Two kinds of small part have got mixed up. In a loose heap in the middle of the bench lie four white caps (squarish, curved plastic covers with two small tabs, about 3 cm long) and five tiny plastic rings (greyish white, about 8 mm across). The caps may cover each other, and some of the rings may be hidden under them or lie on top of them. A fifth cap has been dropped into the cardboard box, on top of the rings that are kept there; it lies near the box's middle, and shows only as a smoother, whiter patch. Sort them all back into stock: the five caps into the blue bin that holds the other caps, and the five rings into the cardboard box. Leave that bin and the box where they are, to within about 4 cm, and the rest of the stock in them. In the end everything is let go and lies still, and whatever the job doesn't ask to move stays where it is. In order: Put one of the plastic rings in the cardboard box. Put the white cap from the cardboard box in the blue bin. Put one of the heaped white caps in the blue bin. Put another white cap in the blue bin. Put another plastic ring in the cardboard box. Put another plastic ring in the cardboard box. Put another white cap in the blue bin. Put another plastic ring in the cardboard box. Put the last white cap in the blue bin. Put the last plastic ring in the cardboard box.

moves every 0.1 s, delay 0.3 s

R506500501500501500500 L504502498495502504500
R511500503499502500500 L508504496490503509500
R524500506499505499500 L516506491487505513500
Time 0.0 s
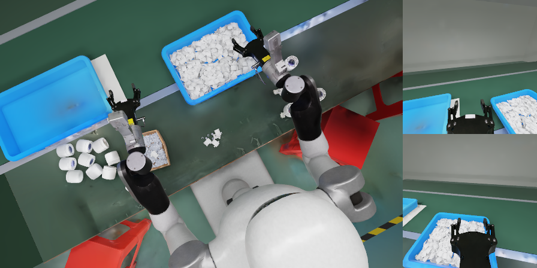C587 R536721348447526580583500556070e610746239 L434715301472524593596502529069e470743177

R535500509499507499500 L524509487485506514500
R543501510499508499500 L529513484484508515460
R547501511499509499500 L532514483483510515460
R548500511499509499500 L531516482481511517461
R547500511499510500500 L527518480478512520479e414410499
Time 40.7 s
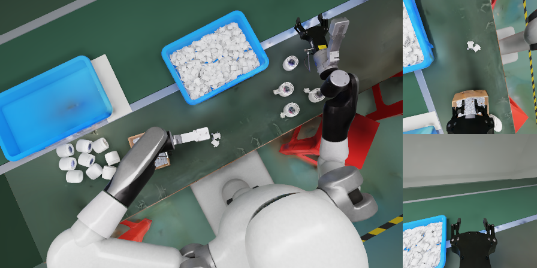C587 R594721362484526595599499517070e622744233 L474755256500600500524501403029e431662198

L559522509499499499500
L557526508
L556529508499499499500e541508541
L543528507
L533525507500500501500
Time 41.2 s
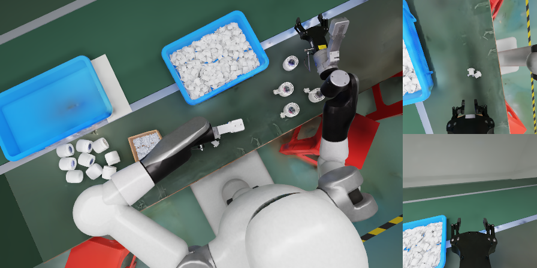C587 R594721362484526595599499517070e622744233 L504764262501600500528500404029e443672218

L521520502
L511515500
L504508499e507495505
L501503499e505491503
L498499502
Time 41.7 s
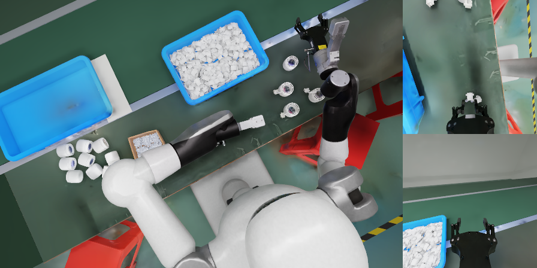C587 R594721362484526595599499517070e622744233 L519775265500600500530500404029e456677230

hold
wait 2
L499505500
L499510500501499500500
L499517500
L500521498e509500505
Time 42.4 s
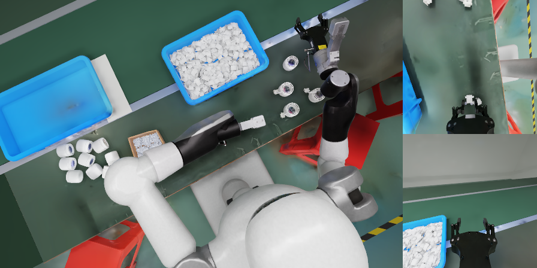C587 R594721362484526595599499517070e622744233 L519776264500600500529500404029e458677232

L500517499e511492507
L497509501
L498504501500500501482
L500502500500499500482
L501501500500500500488e505491503
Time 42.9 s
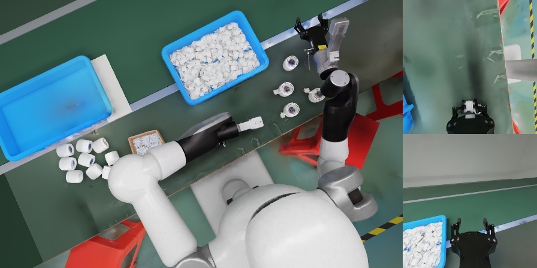C587 R594721362484526595599499517070e622744233 L519784264500600501530500405029e460677233

L500500499499500500493e505491503
L500500499500500500493
L500501500500500500493
hold
hold
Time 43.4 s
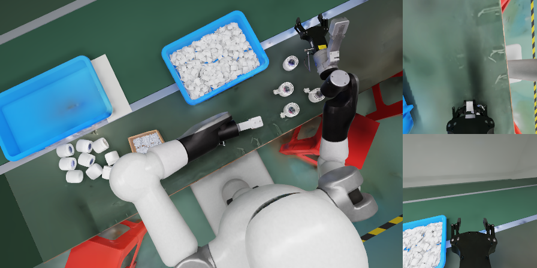C587 R594721362484526595599499517070e622744233 L519784265500600501531501405019e461675234

hold
hold
L500493502
L499485504
L497472520503503500490
L495463534506506500490e509458500
